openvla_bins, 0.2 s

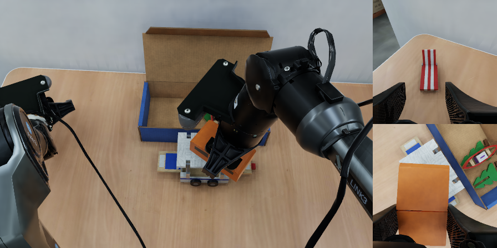R 65 37 568, -16 39 91, 59 -70 41, 53. L -331 -34 750, -37 -32 87, 90 -37 25, 47. Camera 655, 0 -56 -83

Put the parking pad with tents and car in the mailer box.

143 93 151 128 159 186 32 128 128 128 128 128 128 119
